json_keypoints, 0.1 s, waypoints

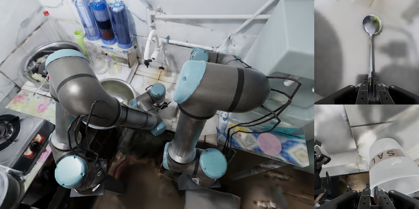R 329 -226 112, -68 26 -69, -44 -89 9, 9. L 404 -80 -42, 17 0 -98, 2 -100 0, 12. Camera -131 -43 930, 51 -4 -86, -6 -100 1
{"right": {"points": [409.9, -256.5, 194.5, 335.1, -212.6, 110.3, 322.5, -238.4, 112.9]}, "left": {"points": [382.8, -80.3, 75.7, 404.0, -95.9, -42.5, 403.3, -63.6, -42.4]}}

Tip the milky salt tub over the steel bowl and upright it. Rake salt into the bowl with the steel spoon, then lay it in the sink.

{"right": {"points": [409.4, -256.2, 191.8, 332.3, -216.5, 108.3, 323.6, -234.4, 110.2]}, "left": {"points": [382.4, -81.5, 74.5, 403.9, -91.0, -43.6, 403.4, -71.0, -43.6]}}
